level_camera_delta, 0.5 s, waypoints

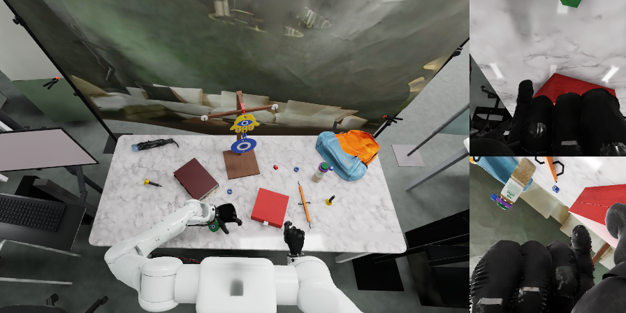R 255 1211 283, 2 80 60, -13 60 -79, 25, tips -23 -148 181, -18 -172 175, -14 -128 91, -2 -131 77, 6 -133 70. L -33 1220 293, 15 84 -53, 79 22 57, 58, tips -52 129 199, -34 193 200, -29 126 96, -17 127 82, -2 122 75. Camera 1291, -1 87 49, 100 1 0

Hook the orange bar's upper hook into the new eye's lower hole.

R560520520503549548503t500500500i500501500r500500500 L500499500500500500502t501501500i501499500l500500500
